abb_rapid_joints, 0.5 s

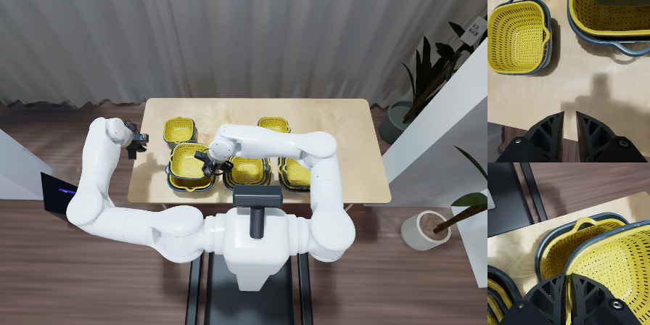R joints -8 -84 -1 -90 1 9 67, 330 187 158, -5 36 -93, 32 89 32, 3. L joints 39 -12 -35 -76 -5 -4 -69, 445 471 150, 29 -19 -94, -96 -8 -28, 12. Camera -193 31 1240, 46 0 -89, 1 -100 0
T_ROB_R: MoveAbsJ [-8.2,-84.0,-1.3,-89.9,1.0,9.0,67.3], vmax, fine, tool0;
T_ROB_R: g_MoveTo 3.1;
T_ROB_L: MoveAbsJ [38.7,-11.9,-34.8,-76.0,-5.4,-3.9,-69.4], vmax, fine, tool0;
T_ROB_L: g_MoveTo 12.0;

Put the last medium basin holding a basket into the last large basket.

T_ROB_R: MoveAbsJ [-12.2,-85.0,-5.8,-87.0,-3.2,4.9,62.9], vmax, fine, tool0;
T_ROB_R: g_MoveTo 0.0;
